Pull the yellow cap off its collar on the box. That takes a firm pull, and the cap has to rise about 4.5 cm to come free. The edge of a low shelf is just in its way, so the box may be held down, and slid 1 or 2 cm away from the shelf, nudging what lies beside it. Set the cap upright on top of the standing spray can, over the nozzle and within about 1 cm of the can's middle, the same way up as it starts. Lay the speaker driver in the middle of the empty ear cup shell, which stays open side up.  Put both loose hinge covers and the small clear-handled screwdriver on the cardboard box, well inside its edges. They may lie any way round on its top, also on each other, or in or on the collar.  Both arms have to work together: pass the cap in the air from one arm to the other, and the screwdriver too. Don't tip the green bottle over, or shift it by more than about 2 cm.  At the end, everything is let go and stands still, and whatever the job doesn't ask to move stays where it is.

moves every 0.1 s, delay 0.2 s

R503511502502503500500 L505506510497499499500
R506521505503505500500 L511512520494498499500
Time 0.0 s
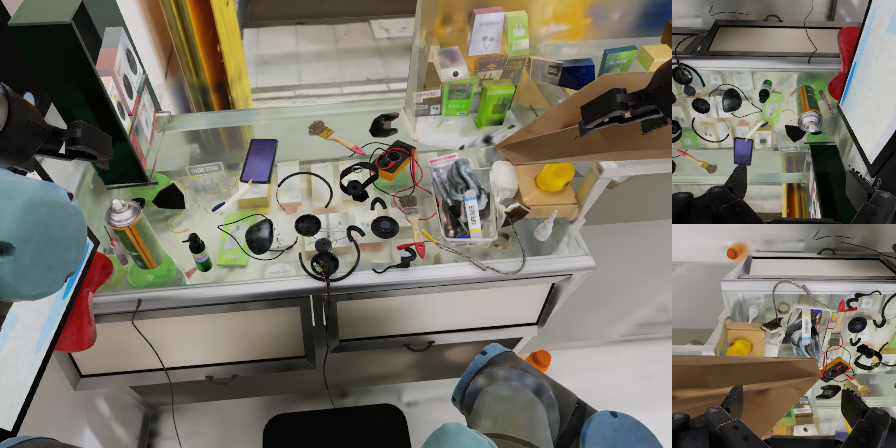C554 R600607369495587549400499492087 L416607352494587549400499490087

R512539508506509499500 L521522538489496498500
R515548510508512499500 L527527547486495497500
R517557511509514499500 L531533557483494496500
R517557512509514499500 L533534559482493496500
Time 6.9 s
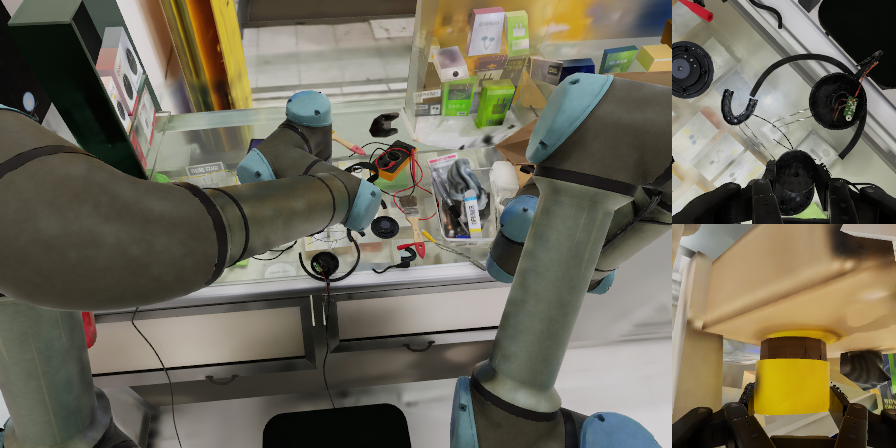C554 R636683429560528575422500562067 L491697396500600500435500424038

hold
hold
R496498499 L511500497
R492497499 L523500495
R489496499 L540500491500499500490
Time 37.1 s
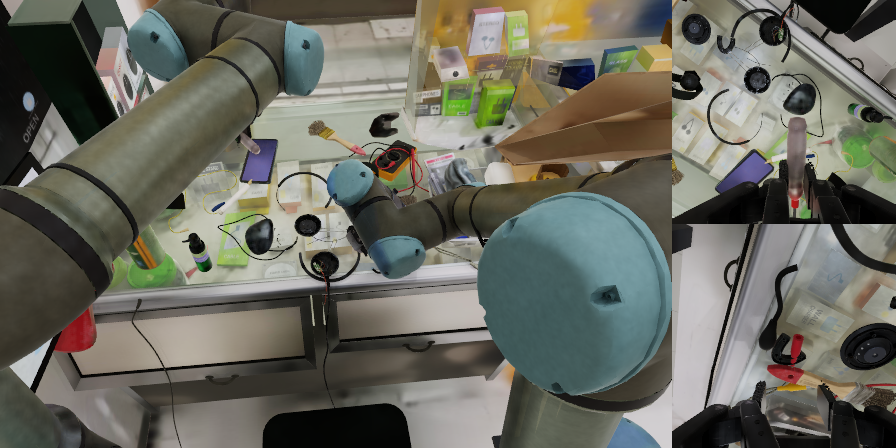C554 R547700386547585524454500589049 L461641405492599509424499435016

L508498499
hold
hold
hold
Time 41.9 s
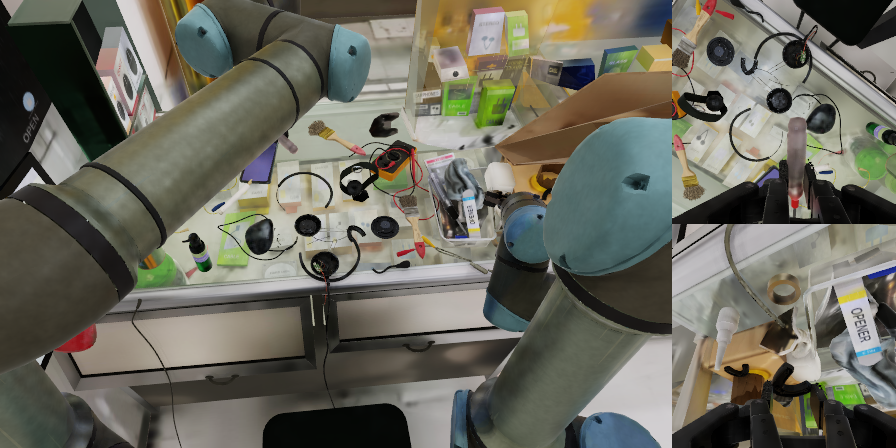C554 R601678398530560574407500537037 L479641404492599509424500435016

R541515532 L572513500
R538516532 L568512500
R530514528 L553509500
R525511523 L540508500
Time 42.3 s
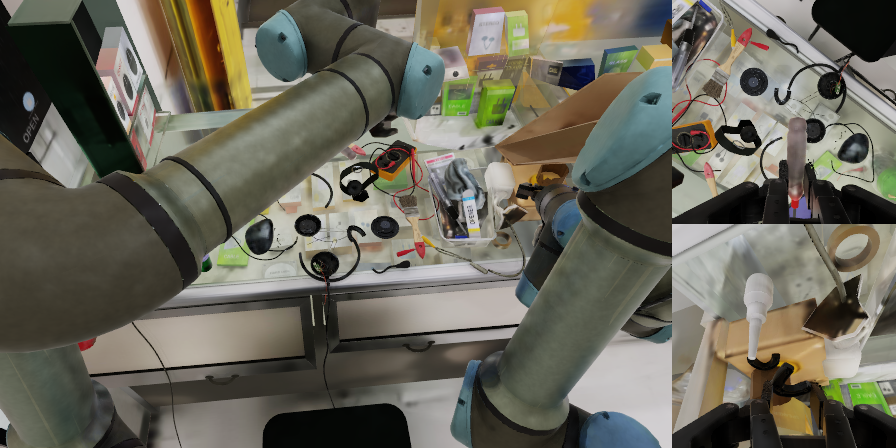C554 R619682409526559577405500533037 L505645404492599509424500435016

R513506513 L519505500
R505503505 L508504500
L500502500
L500502500
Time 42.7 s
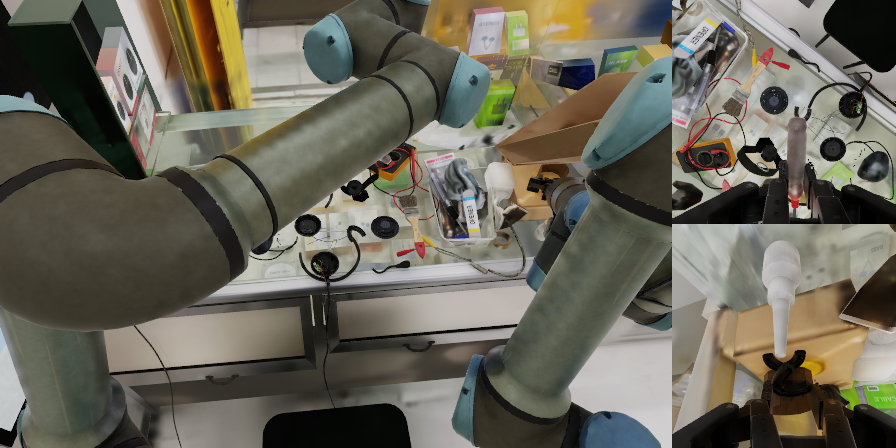C554 R626686416526559577405500533037 L518647404492599509424500436016

L500502500
L500502500
L500502500
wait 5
R503502503
R506505505
R506507506
R503508504
R501505502
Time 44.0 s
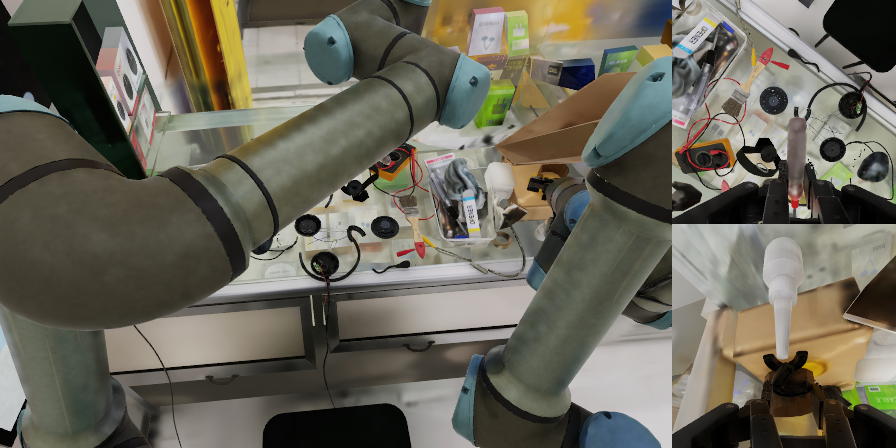C554 R628688417526559577405500533037 L518647404492599509424500435016

R500503501
R501500500500500500514
R501499500500500500511
R501499500500500500511
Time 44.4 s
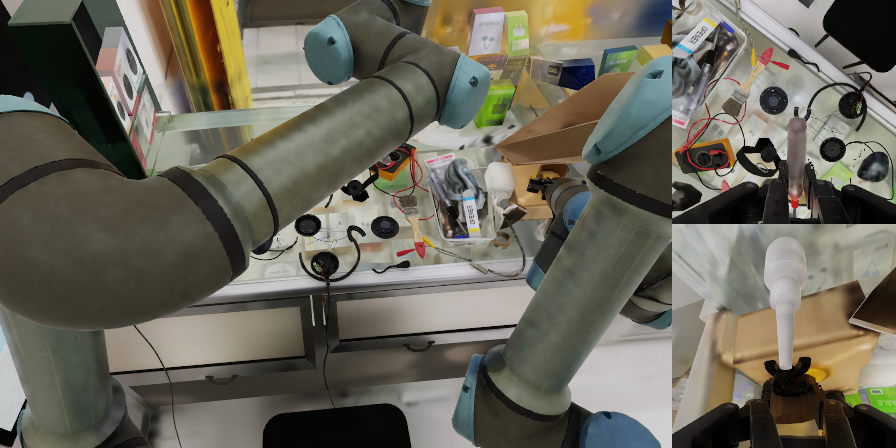C554 R628689417526559577405500533037 L518647404492599509424500435016

R500499500500499500507
R499495497
R499490493
R491485485
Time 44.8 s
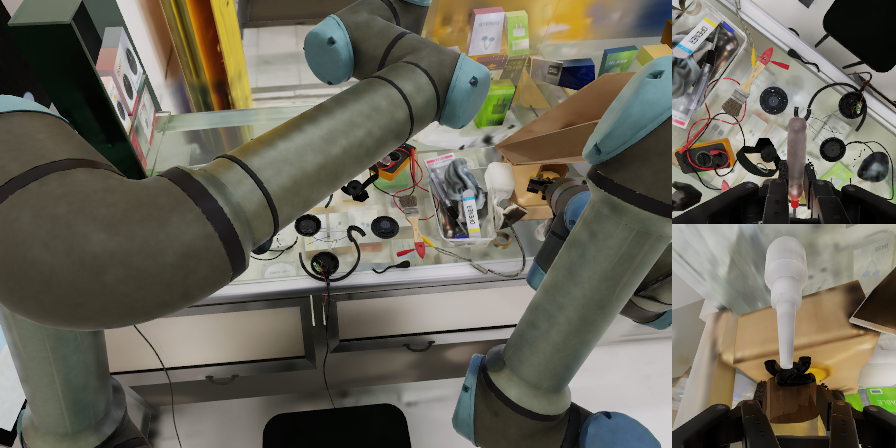C554 R628688417526559577405500532048 L518647404492599509424500435016

R483483479
R467481469
R458481463
R446481462499495500500
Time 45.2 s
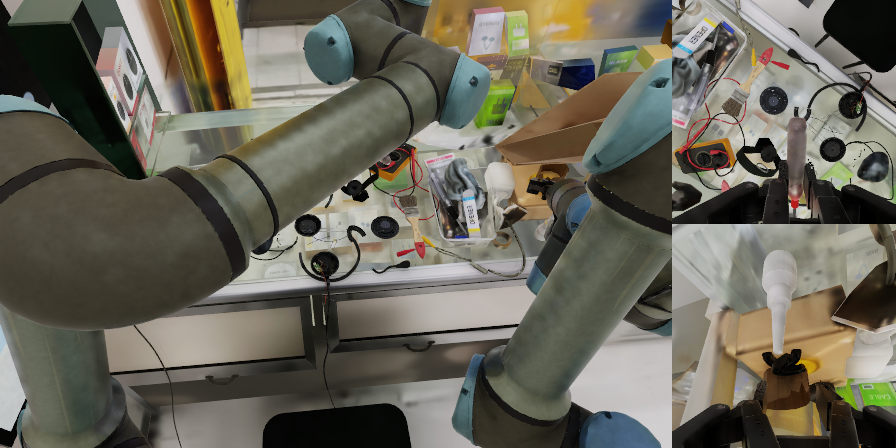C554 R623683412526559577405500532048 L518647404492599509424500435016

R440481464499490500500
R433482472499481500500
R430483478499476500500
R428484483498471500500
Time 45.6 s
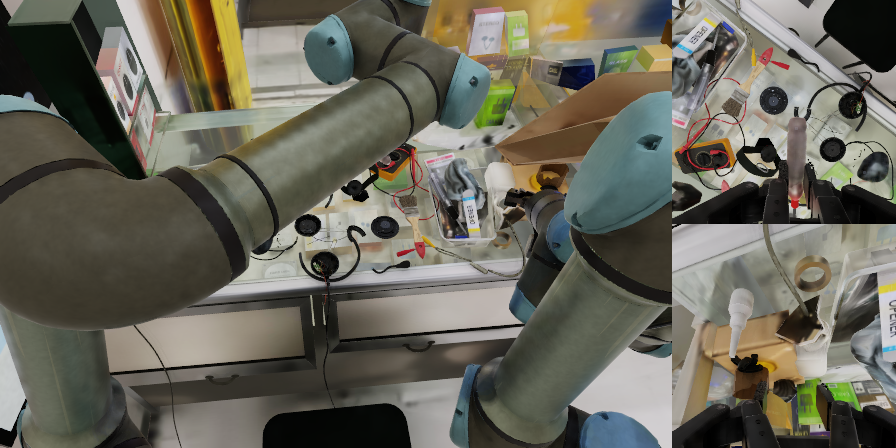C554 R604676398519559578403500524048 L518647404492599509424500435016

R427483484498470500500
R428478487499471500500
R429473489500472500500
R433464493501474500500
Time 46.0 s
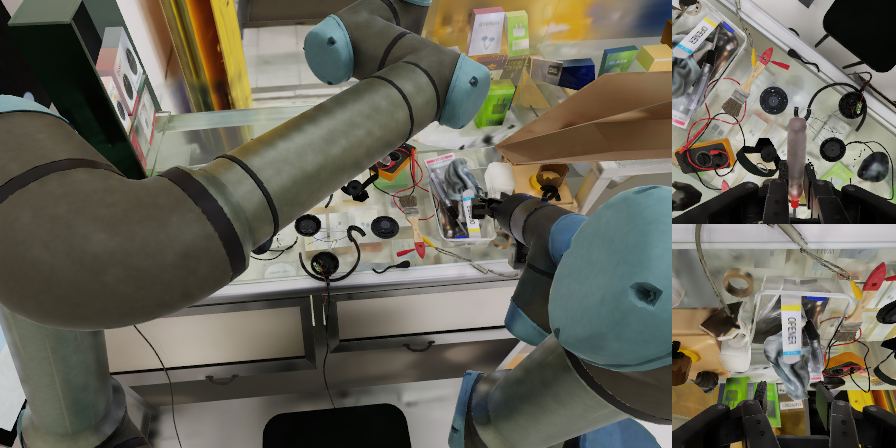C554 R577670392491561579401500489048 L518647404492599509424500435016

R437459495501476500500
R441452499501478501500
R443450500501479501500
R447456503502482501500
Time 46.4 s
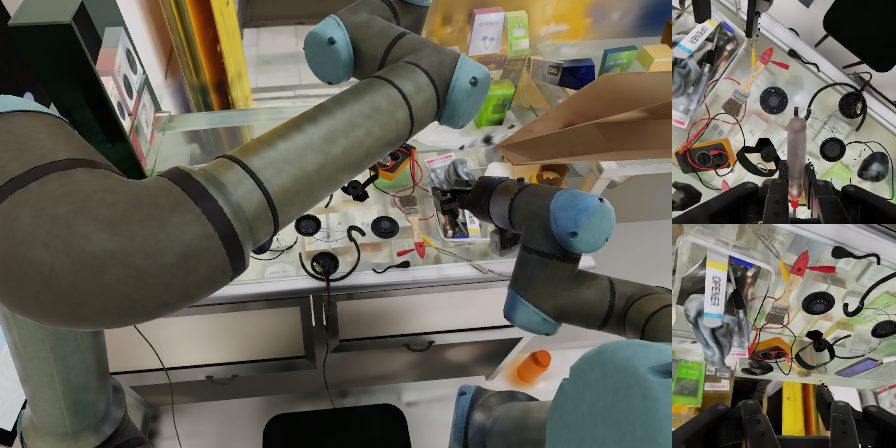C554 R553657389466561572410500457048 L518647404492599509424500435016

R449463505502484501500
R458484514501490500500
R466499520500493500500
R477512521
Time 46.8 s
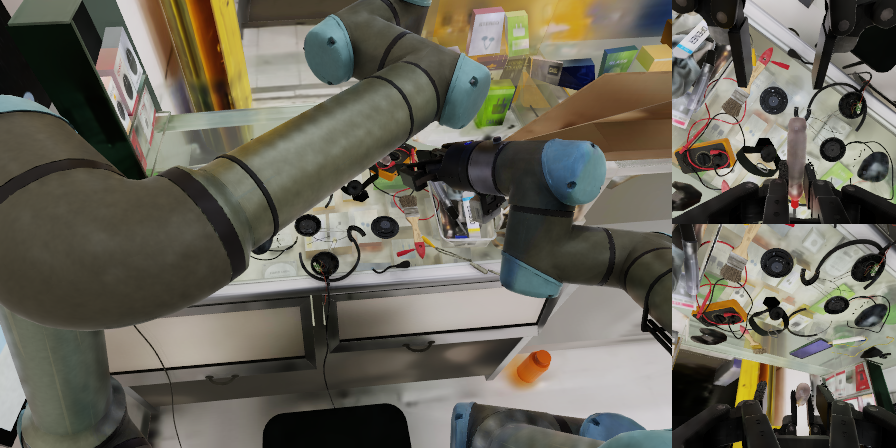C554 R534642390450559564421500438048 L518647404492599509424500435016

R483511518
R492507510
R497503505
R500500500500500500460
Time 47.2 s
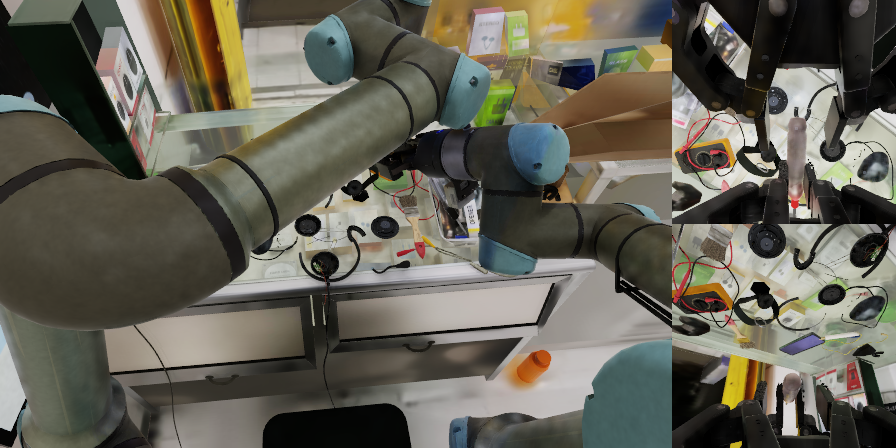C554 R525645397448559561424500435048 L518647404492599509424500435016

R500500500500500500460
R500500500500500500460
R500500500500500500469
R500500500500501500483
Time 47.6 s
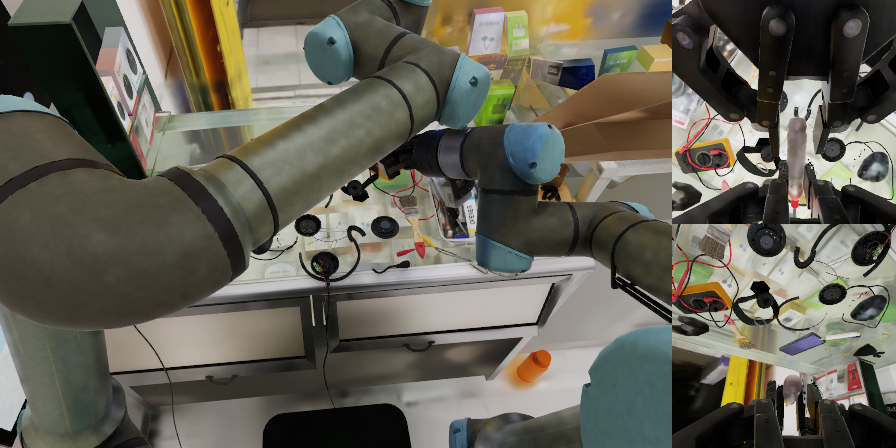C554 R525645398448559561424500435016 L518647404492599509424500435016

R500500500500501500483
R500500500500500500483
hold
hold
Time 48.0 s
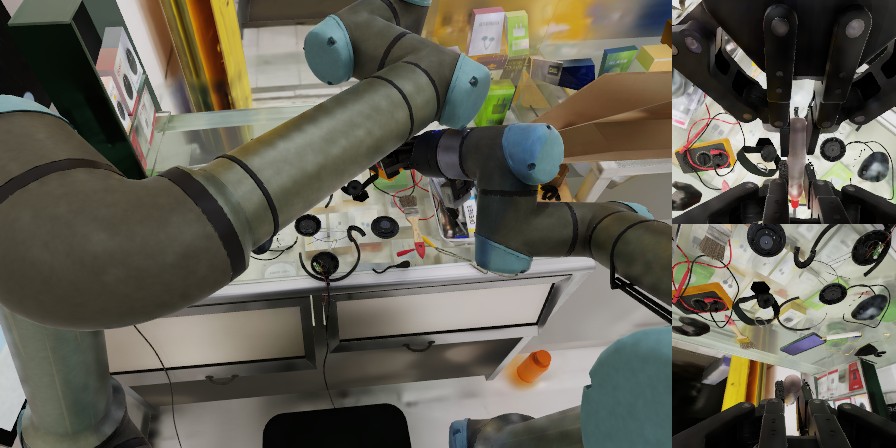C554 R525645398448559562423500436016 L518647404492599509424500435016

hold
hold
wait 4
L500499501500500500528
L500499501500500500528
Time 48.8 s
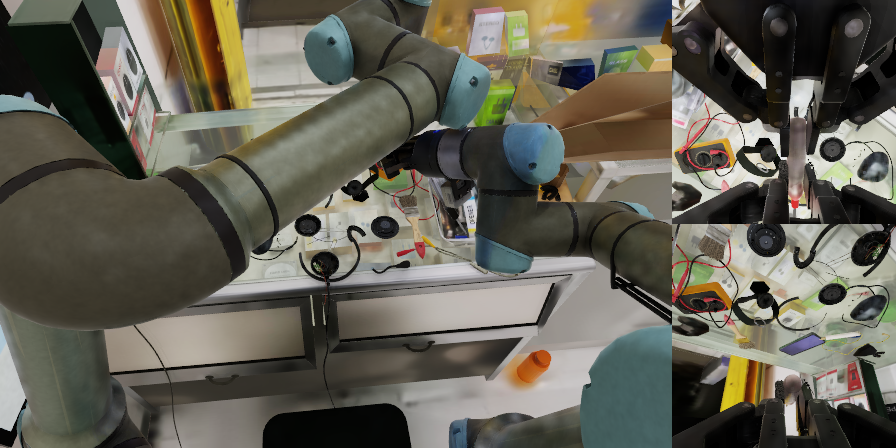C554 R525645398448559561424500435016 L518647404492599509424499435016

L500499501500500500528
L500499500500500500519
L498493502500500500506
L497487503
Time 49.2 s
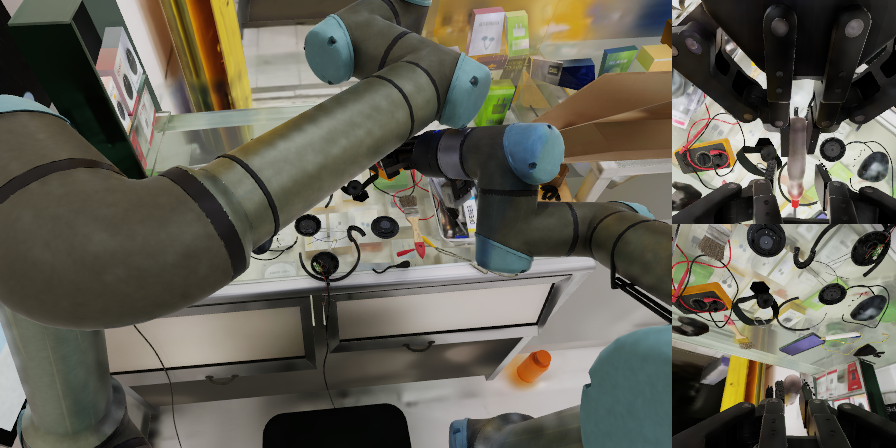C554 R525645398448559561424500435016 L518647404492599509424499436044

R510506497500504500490 L492473507
R519512495500508500490 L487464510
R536524489500514500490 L473463509501500499540
R546531486500518500490 L462469505500500499540
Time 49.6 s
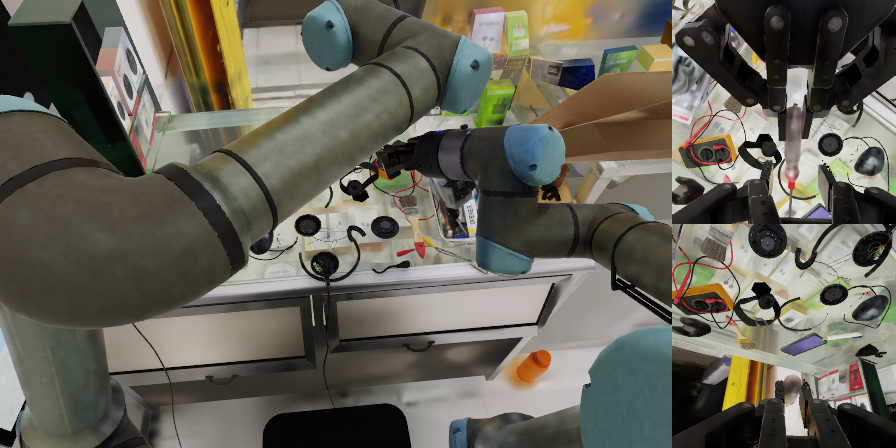C554 R528647397450559564421500439016 L516639406492599509423499436044

R558537485500522500490 L454476500500500500540
R561537487500524500490 L453479499500500500531
R565536490500525500490 L460484498501500500518
R565536491500525500490 L465487498500500500505
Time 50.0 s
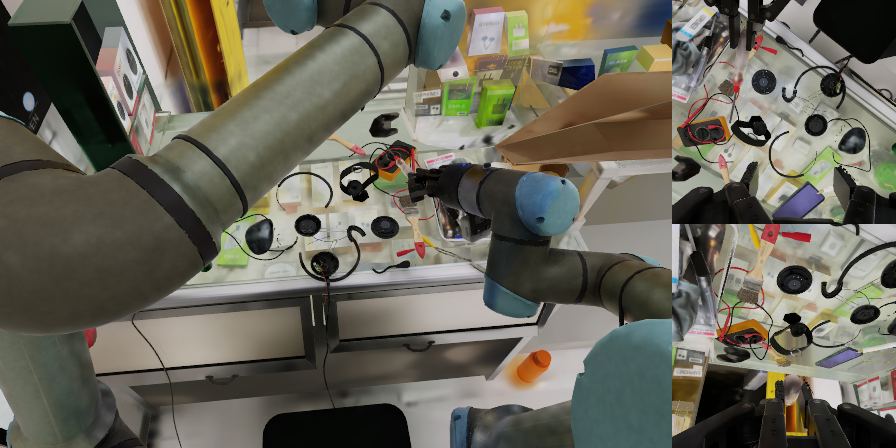C554 R544657393465559573410500457016 L504630407492599509423499436076

R568532497500522501490 L482492499
R569529500499519501490 L491496500
R571522507499513500490 L500498500
R570517509499509500490
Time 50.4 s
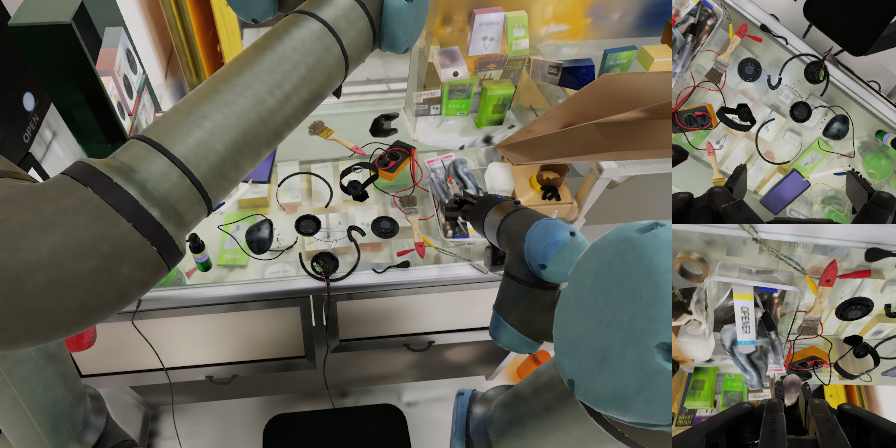C554 R572671391491558581401500489016 L493627407492599509423499436087

R569514515500506500490
R567514517500505500490
R557516528500502498490
R547517535500499497490
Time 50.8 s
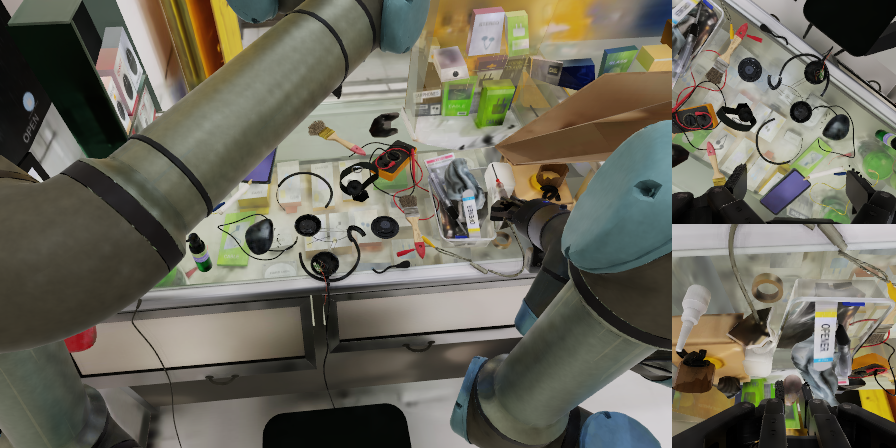C554 R594676395498559581400500498016 L493627407492599509423499436087

R534520542500496497490
R528520543500496497490
R518520536500497498490
R511519528
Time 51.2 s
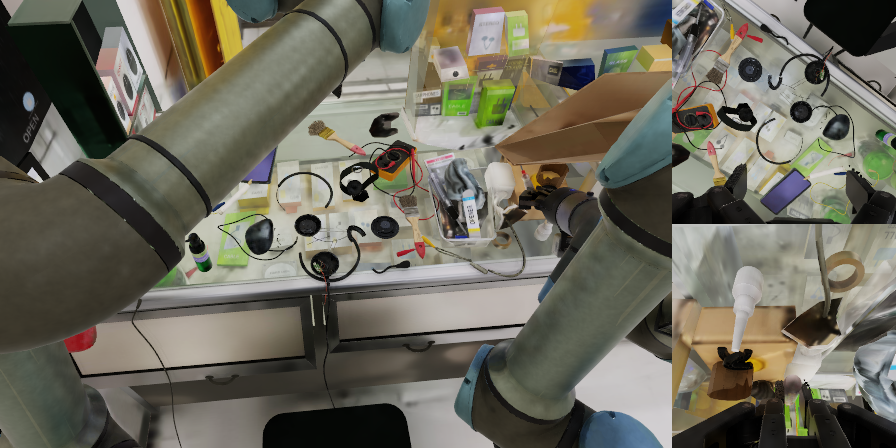C554 R611682408499559581400504497016 L493626407492599509423499436087

R504512513
R501505506
hold
hold
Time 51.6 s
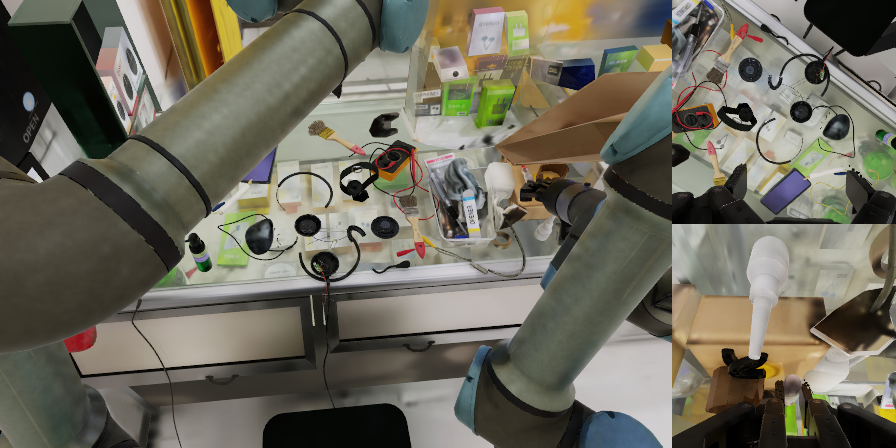C554 R615687417499559581400505495016 L493626407492599509423500436087

hold
hold
hold
hold
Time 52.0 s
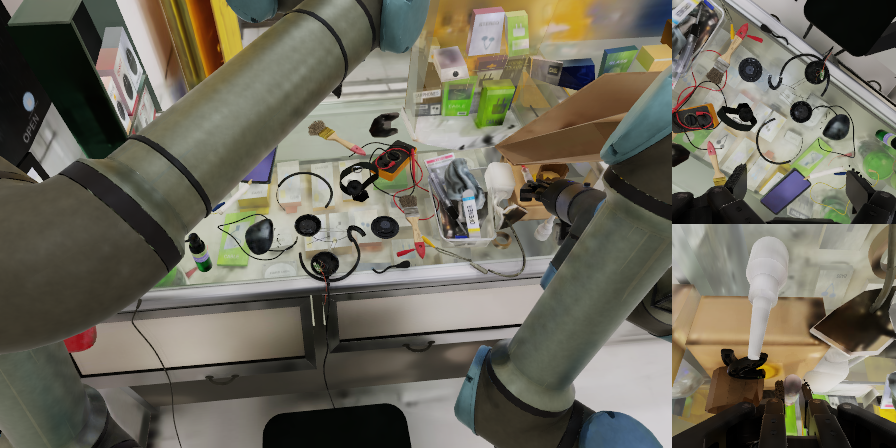C554 R615687417499559581400505495016 L493626407492599509423500436087

hold
R501505504500496500490
R502510508500493500490
R503513509500494500490
R503512506
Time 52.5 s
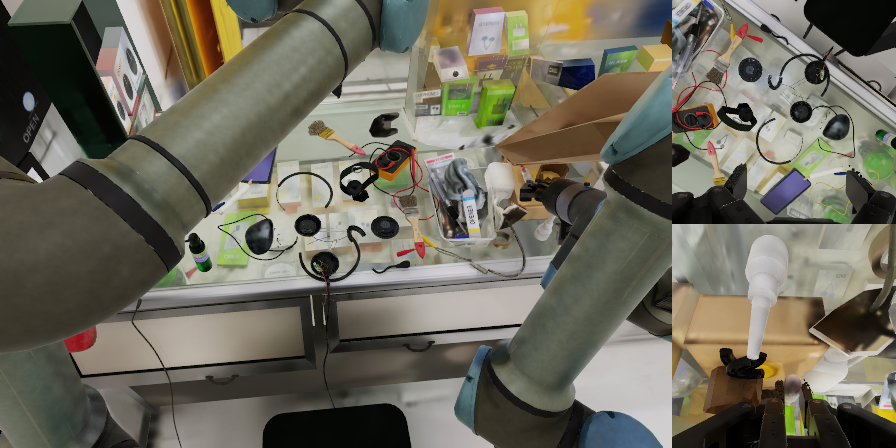C554 R615688418497559581400505492016 L493626407492599509423500436087

R502507503
R501503501
R500501500500500500514
R500500500500500500507
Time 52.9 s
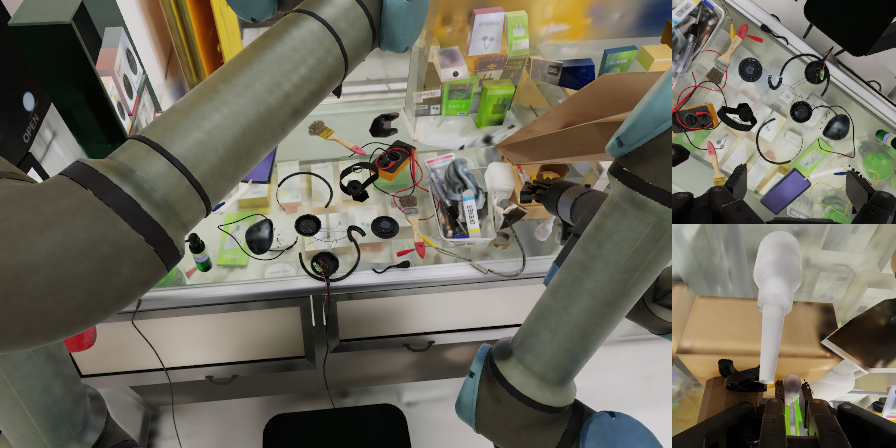C554 R616691420494559581401505489016 L493626407492599509423500436087

R500500500500500500507
hold
R499498499
R499495498
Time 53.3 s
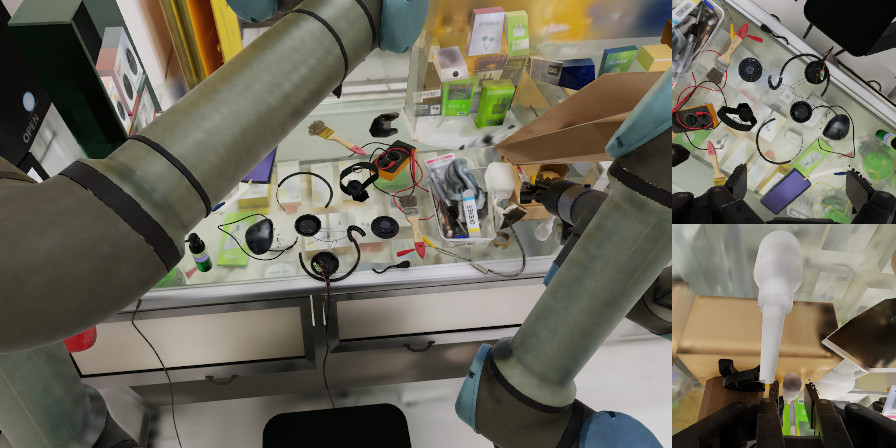C554 R616691420494559581401505489025 L493626407492599509423500436087

R499492497
R500491496
R498486488
R495482480
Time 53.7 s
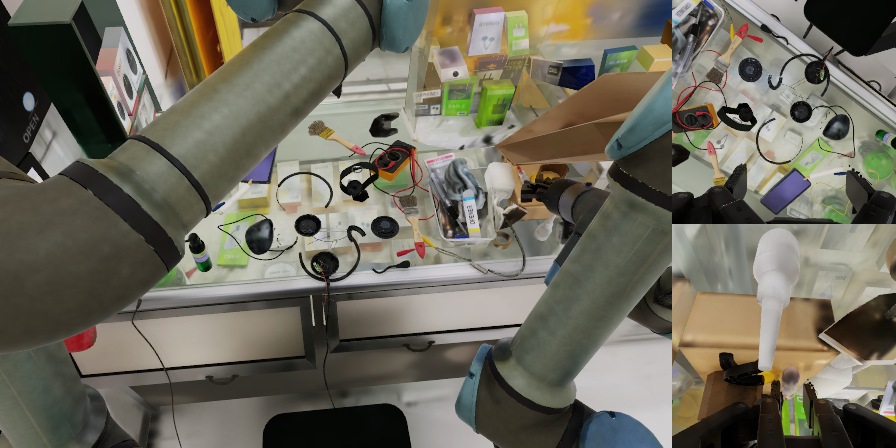C554 R616689419494559581401505489023 L493626407492599509423500436087

R491475464
R489471453
R490468446500510502540
R491468448500520503540
